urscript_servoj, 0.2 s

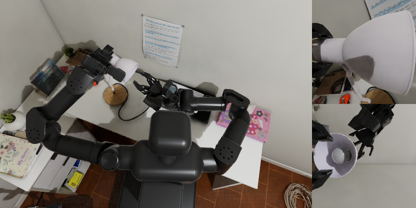R joints -78 -34 95 -123 -68 -20 -32, 403 148 283, 49 82 29, 86 -51 0, 59. L joints 66 102 97 -124 -11 14 -75, 494 305 338, 79 -4 -61, -50 54 -68, 49. Camera -164 47 1064, 47 1 -88, 3 -100 1
servoj([-1.3675, -0.5986, 1.6530, -2.1450, -1.1825, -0.3507, -0.5614]) # right
rq_move(112) # right
servoj([1.1601, 1.7862, 1.6961, -2.1664, -0.1984, 0.2502, -1.3098]) # left
rq_move(135) # left

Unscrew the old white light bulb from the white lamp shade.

servoj([-1.3823, -0.5055, 1.6263, -2.0528, -1.2126, -0.3273, -0.5543]) # right
servoj([1.1602, 1.7864, 1.6959, -2.1667, -0.1984, 0.2503, -1.3089]) # left
rq_move(182) # left
